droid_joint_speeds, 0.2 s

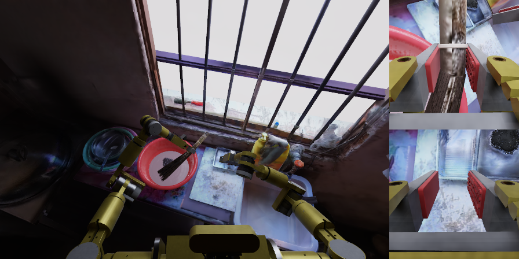R joints -41 93 -153 99 25 -104 -96, 547 -120 333, 41 14 -90, -16 -96 -22, 33. L joints -152 -93 127 -68 -60 91 -6, 586 81 402, 6 -59 -81, -68 -61 39, 25. Camera -48 68 1396, 62 0 -78, 0 -100 0

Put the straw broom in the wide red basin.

[-0.03, 0.26, -0.16, -0.70, -0.57, -0.01, -0.05, 0.61, 0.29, 0.07, -0.16, 0.36, -0.09, -0.45, 1.16, 1.00]
